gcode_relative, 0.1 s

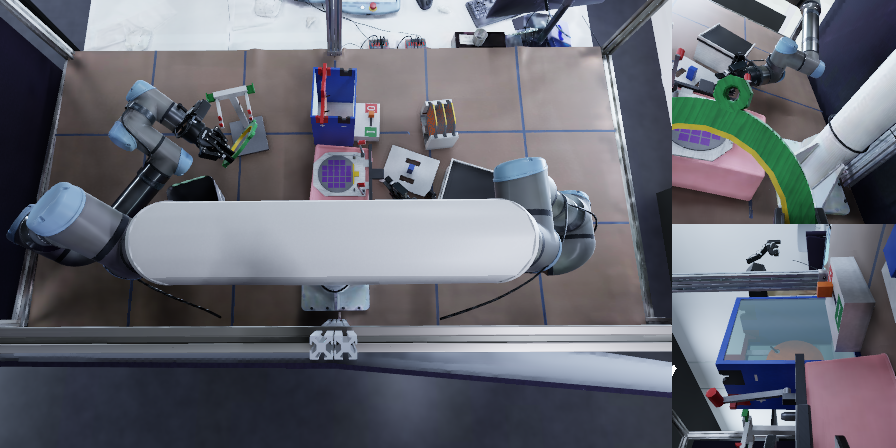R 349 -205 110, 78 63 0, 0 1 -100, 43. L 346 321 395, -42 -72 -54, -86 14 48, 22. Camera -141 -15 1607, 21 1 -98, -1 -100 -1

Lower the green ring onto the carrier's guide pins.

T1 G91 G1 X0.0 Y0.0 Z0.0 A0.0 B0.0 C0.0 S41.9
T2 G91 G1 X-2.8 Y-4.0 Z-20.7 A4.1 B-1.2 C-2.7 S0.0
